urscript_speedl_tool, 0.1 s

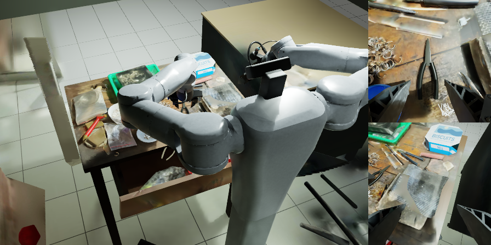R 257 833 1132, -41 79 45, 74 0 67, 78. L 3 947 1077, -2 97 26, 100 0 8, 52. Camera 984, 0 69 72, 100 0 0

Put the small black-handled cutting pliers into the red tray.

speedl(in_tool([0.000, 0.000, 0.000, 0.00, 0.00, 0.00]), a=5) # right
rq_move(0) # right
speedl(in_tool([-0.020, 0.010, 0.052, -0.02, 0.00, -0.01]), a=5) # left
rq_move(86) # left
